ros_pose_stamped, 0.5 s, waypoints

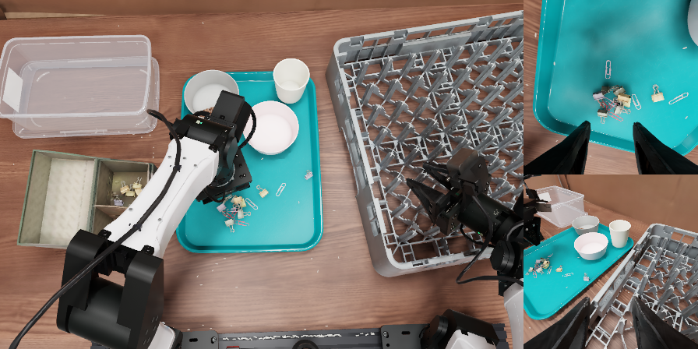R 272 -206 204, 69 60 -40, 65 -76 -1, 39. L 294 133 102, 1 -2 -100, 33 -94 2, 40. Camera 61 61 906, 30 0 -95, -3 -100 -1
right_pose: {position: {x: 0.2723, y: -0.2062, z: 0.2038}, orientation: {x: -0.786, y: -0.286, z: -0.511, w: 0.196}}
right_gripper: {position: 0.0391}
left_pose: {position: {x: 0.2939, y: 0.1327, z: 0.1024}, orientation: {x: 0.986, y: 0.169, z: 0.004, w: 0.010}}
left_gripper: {position: 0.0400}

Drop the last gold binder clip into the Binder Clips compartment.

right_pose: {position: {x: 0.2722, y: -0.2059, z: 0.2041}, orientation: {x: -0.786, y: -0.287, z: -0.512, w: 0.196}}
right_gripper: {position: 0.0398}
left_pose: {position: {x: 0.2866, y: 0.0572, z: 0.0724}, orientation: {x: 0.946, y: 0.324, z: -0.008, w: -0.001}}
left_gripper: {position: 0.0404}
